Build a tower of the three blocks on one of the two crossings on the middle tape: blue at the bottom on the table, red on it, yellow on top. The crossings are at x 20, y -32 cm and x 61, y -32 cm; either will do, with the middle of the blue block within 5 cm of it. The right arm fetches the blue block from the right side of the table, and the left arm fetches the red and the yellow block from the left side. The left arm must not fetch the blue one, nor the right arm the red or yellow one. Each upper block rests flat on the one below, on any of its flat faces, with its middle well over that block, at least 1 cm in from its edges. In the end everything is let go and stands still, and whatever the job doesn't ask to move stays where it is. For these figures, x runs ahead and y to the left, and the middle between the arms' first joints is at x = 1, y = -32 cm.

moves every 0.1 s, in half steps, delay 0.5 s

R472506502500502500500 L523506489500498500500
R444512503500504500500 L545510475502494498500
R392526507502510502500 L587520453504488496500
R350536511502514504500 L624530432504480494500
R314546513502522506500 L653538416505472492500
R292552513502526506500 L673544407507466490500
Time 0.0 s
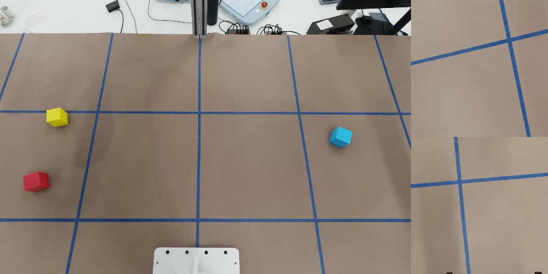C570 R705644308508600497599492490088 L279643319481598493596517478088

R280558514502530506500 L682548401507460490500
R276562512504532508500 L688550398509458487500
R274566512504532508500 L690552396509456487500
R274570514504534508500 L692556396509454485500
R276578514504532508500 L690560394509454485500
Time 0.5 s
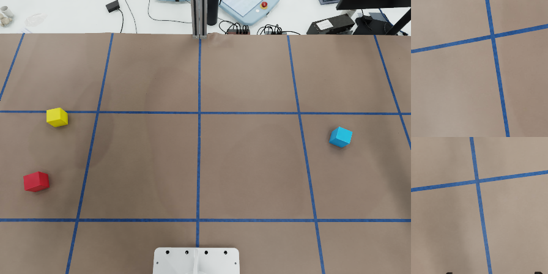C570 R689648309507600498599493484088 L293647312484598493598515485088

R278586514502530506500 L690564394509454485500
R304586512502524506500 L686570396509456487500
R328586511502520504500 L682576399509460487500
R380566505502514504500 L661576410507466490500
R422544503502508502500 L641574421505474492500
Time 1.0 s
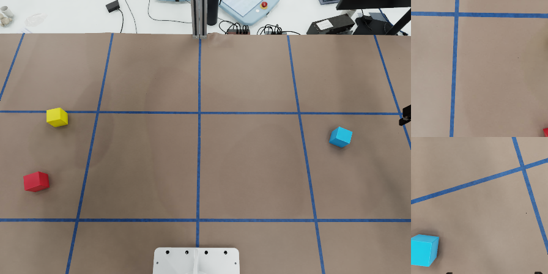C570 R656657312503600499595497468088 L320655297491599495599509508088

R456526501 L599554444504482494500
R478512501 L564536464502490496500
R490506501 L535520480502494498500
R494502502 L517510489
L508504496
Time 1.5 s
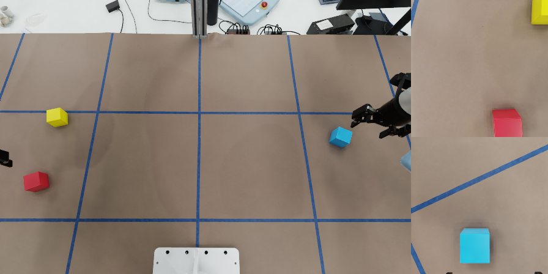C570 R629669313500600500590500457088 L347666283498600499596502529088

L504502498
hold
hold
hold
hold
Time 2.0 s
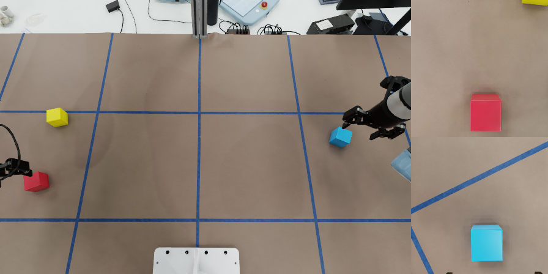C570 R625672313500600500590500456088 L357671277500600500594500535088

R506522506 L496520504
R509542511 L495542508
R511574519500498500500 L493574512500502500500
R511598523 L493600514
R509612521 L493612514
R507616520 L495618512
R505602512 L496604508
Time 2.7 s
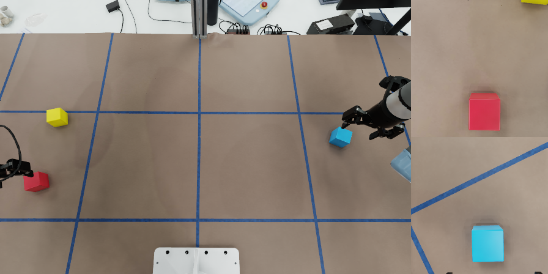C570 R625672314500600500590500456088 L358672277500600500594500535088

R502586508 L498588506
R500560504 L500560504
R500538502 L500538502
R500520500 L500520502
R500510500 L500510502
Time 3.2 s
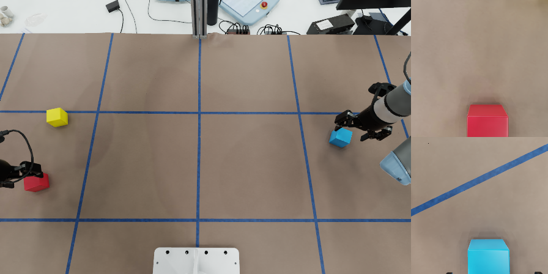C570 R626686317500600500590500457088 L357686279500600500594500534088

R498504500 L500506500
L500504500
hold
hold
hold
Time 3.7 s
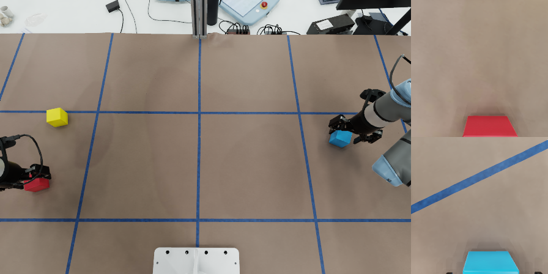C570 R627695318500600500590500457088 L356694279500600501594500534088

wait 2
R500498500500500500460 L500500500500500500460
R500500500500500500460 L500500500500500500460
R500500500500500500460 L500500500500500500460
hold
R502500500500500500460 L500500500500500500460
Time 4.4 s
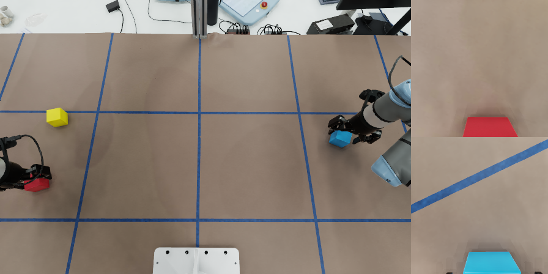C570 R627695318500600500590500457088 L356695279500600500594500534088

R502500500500500500460 L500500500500500500460
R502500500500500500460 L500500500500500500460
R502500500500500500460 L500496500500500500460
R502500500500500500460 L500496500500500500460
L500496500
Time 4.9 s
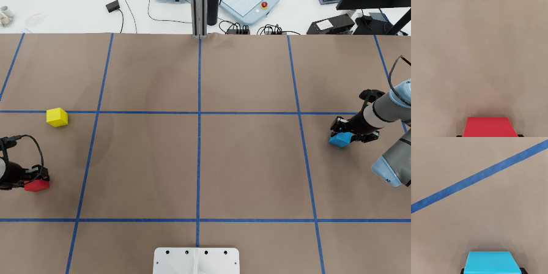C570 R626695318500600500590500457055 L356695279500600500594500534057

L500496500
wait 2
R492472500 L498484500
R486446503 L500470500
R445414511498496500490 L506446504
R407390522500494500490 L514424507500502500490
R360396531500490500490 L533406516500506500490
R324408541500486500490 L550396525500510500490
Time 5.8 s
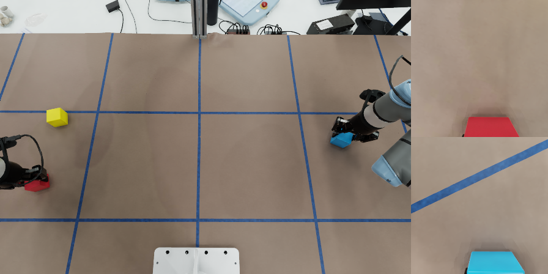C570 R627695318500600500590500457051 L357695279500600501594500534051

R300432544500482500490 L572398536500514500490
R284454547500480500490 L591406543500518500490
R275472548500476500490 L607422552500520500490
R271484548500476500490 L620436557500522500490
R269492548500474500490 L626452560500524500490
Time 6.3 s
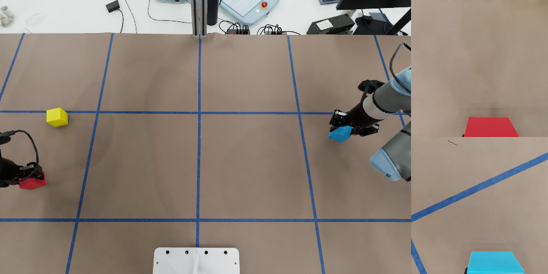C570 R617683320500600500591500459051 L358686280500600500594500533051

R269496548500474500490 L632462562500526500490
R267498550500474500490 L634474564500528500490
R267500550500472500490 L636482566500528500490
R267500550500474500490 L638490566500526500490
R267500548500474500490 L638496566500526500490
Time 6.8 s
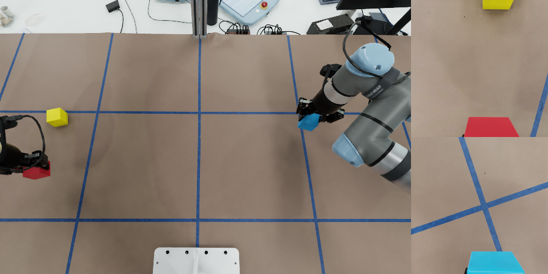C570 R586676328500600500595500468051 L371673287500600500597500525051

R267504548500474500490 L638500564500524500490
R267506548500476500490 L638502564500522500490
R269520548500478498490 L638502564500520500490
R270532546500480500490 L638502564500516500490
R294550541500484500490 L630502560500512500490
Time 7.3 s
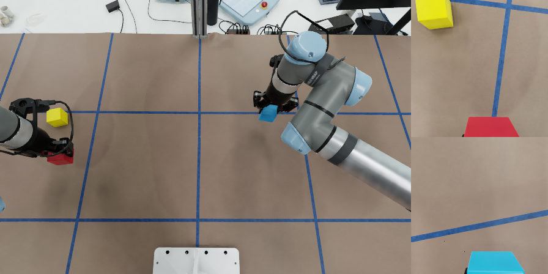C570 R552676336500600500598500482051 L391669296500600500599500511051

R320566535500486500490 L622502557500508500490
R363572524500490500490 L603502546
R399574516500494500490 L584502537
R432566510 L560502524
R454558505 L539502516
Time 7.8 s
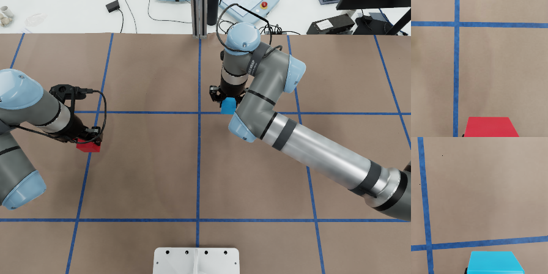C570 R518679344500600500600500493051 L411669306500600500600500500051

R472546502 L523504509
R482536499 L512504503
R488528497 L508504502
R490522497 L506504500
R492514496 L504502500
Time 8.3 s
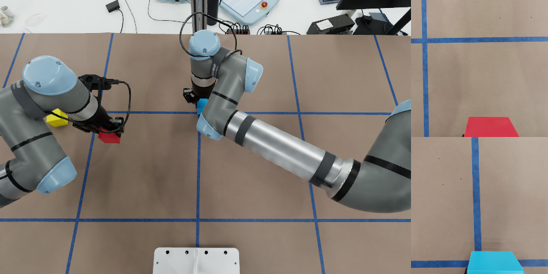C570 R499689348500600500600500498051 L425668313500600501600500498051

R492508496
R494504496
R494502496
R494500496
R494500496
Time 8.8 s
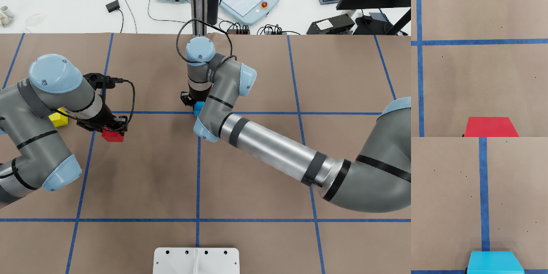C570 R497694348500600500600500498051 L427669314500600500600500498051

R496500498
hold
hold
hold
hold
R500500500500500500537
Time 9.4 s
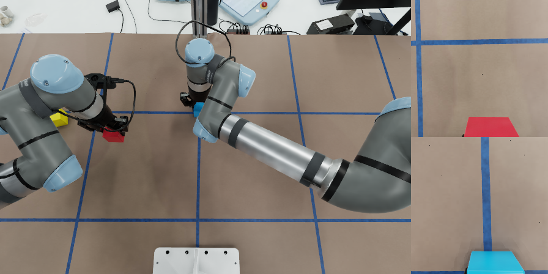C570 R496695348500600500600500498051 L427669313500600500600500498051

R500500500500500500537
R500498500500500500537
R500496500500500500537
R500472500500500500530
R500448500500500500515
R514402499 L523500511
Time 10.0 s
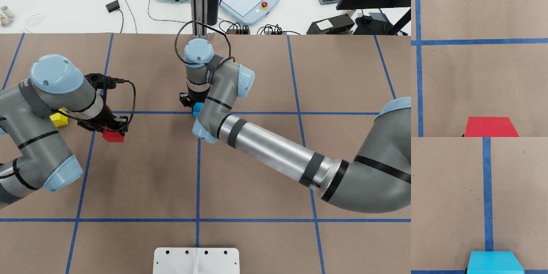C570 R496695348500600500600500498051 L427669313500600500600500498051

R530364502 L545500521
R578362501 L589500543
R622372500 L624502559
R664408498 L655502573
R694438496 L675502581
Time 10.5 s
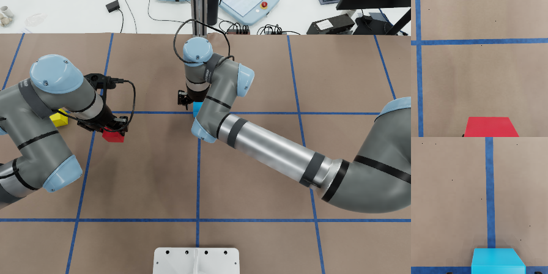C570 R495692348500600500600500499088 L427669313500600500600500498051

R712462497 L688500587
R720476496 L694500588
R724484496 L696500588
R726488496 L698502588
R726490494 L698506588
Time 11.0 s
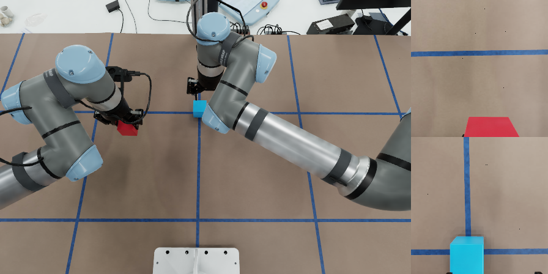C570 R507674348500600500600500499088 L440669320500600501600500498051

R724490494 L696508588
R698490496 L671516576
R672490495 L646522563
R620492497 L601520542
R578494497 L566516524
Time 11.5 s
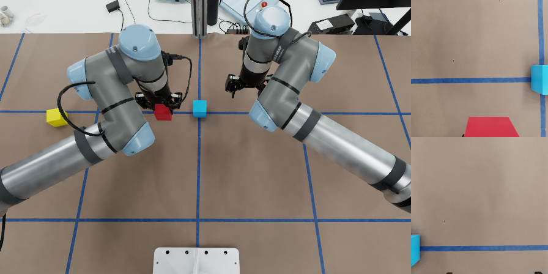C570 R539671347500600500600500498088 L468669334500600500600500498051

R544496499 L537510512
R524498501 L520506505
R510498501 L512502501
L508502500
R496500500 L506500498
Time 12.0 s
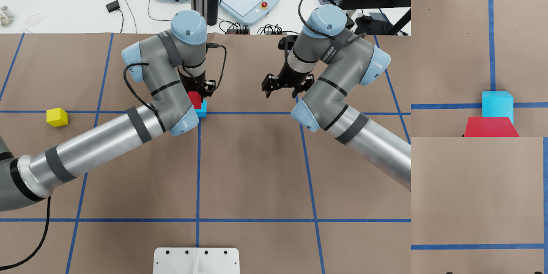C570 R566670347500600500600500498088 L492671345500600500600500498051

R492500500 L504500498
R492500500
R492500500
R494500500
R496502498
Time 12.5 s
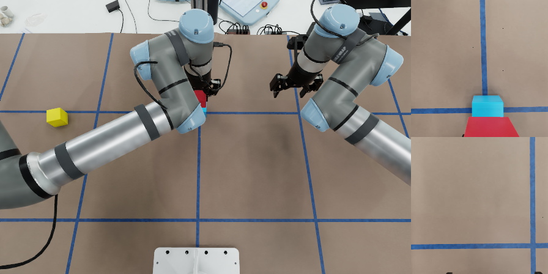C570 R572669346500600500600500498088 L495672346500600500600500498051

R500504498
hold
hold
hold
hold
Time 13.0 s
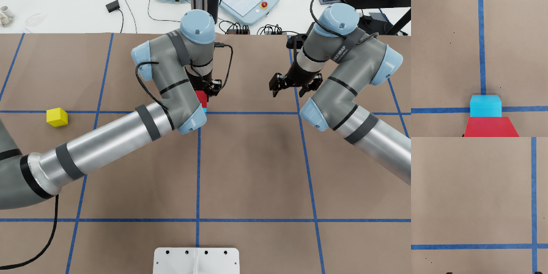C570 R571669347500600500600500498088 L495672346500600500600500498051

hold
L496518506
L497532512498498500490
L497544516
L499548516
L503542512
L504538508
L506530504
